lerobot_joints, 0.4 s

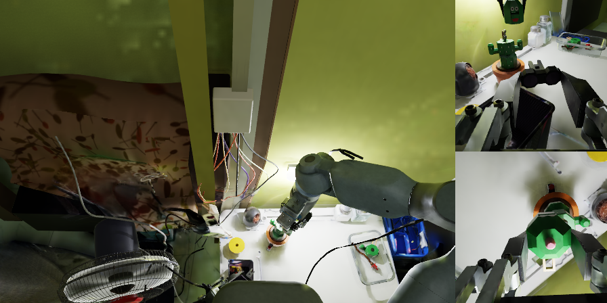R joints -121 -58 71 104 29 3 -56, 394 -134 175, -11 8 -99, 61 79 0, 39. L joints 109 -42 -8 -127 -11 -14 7, 231 3 153, 60 -78 -18, -79 -61 1, 38. Camera 15 54 1300, 49 1 -87, 2 -100 0
{"right_j1.pos": -121.2, "right_j2.pos": -57.6, "right_j3.pos": 71.1, "right_j4.pos": 104.3, "right_j5.pos": 29.3, "right_j6.pos": 3.5, "right_j7.pos": -56.4, "right_grip.pos": 38, "left_j1.pos": 108.5, "left_j2.pos": -41.8, "left_j3.pos": -7.8, "left_j4.pos": -127.0, "left_j5.pos": -11.2, "left_j6.pos": -14.1, "left_j7.pos": 6.7, "left_grip.pos": 38}

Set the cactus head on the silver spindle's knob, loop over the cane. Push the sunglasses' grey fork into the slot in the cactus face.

{"right_j1.pos": -123.9, "right_j2.pos": -61.4, "right_j3.pos": 72.5, "right_j4.pos": 101.1, "right_j5.pos": 28.6, "right_j6.pos": 5.5, "right_j7.pos": -56.2, "right_grip.pos": 0, "left_j1.pos": 98.9, "left_j2.pos": -53.2, "left_j3.pos": -1.7, "left_j4.pos": -125.2, "left_j5.pos": -6.7, "left_j6.pos": -4.7, "left_j7.pos": 4.0, "left_grip.pos": 0}
